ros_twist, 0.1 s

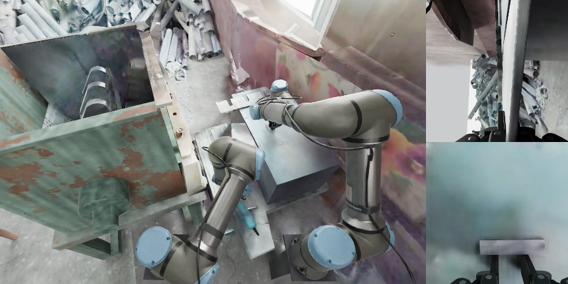R 696 -260 16, 4 -7 -100, 93 36 2, 26. L 607 -34 -12, 100 8 4, 4 -3 -100, 7. Camera -127 66 920, 62 3 -79, 1 -100 -3

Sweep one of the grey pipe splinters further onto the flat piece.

right_twist: {linear: {x: -0.023, y: 0.053, z: -0.003}, angular: {x: 0.00, y: 0.00, z: 0.00}}
right_gripper: {position: 0.027}
left_twist: {linear: {x: 0.000, y: 0.000, z: 0.000}, angular: {x: 0.00, y: 0.00, z: 0.00}}
left_gripper: {position: 0.000}
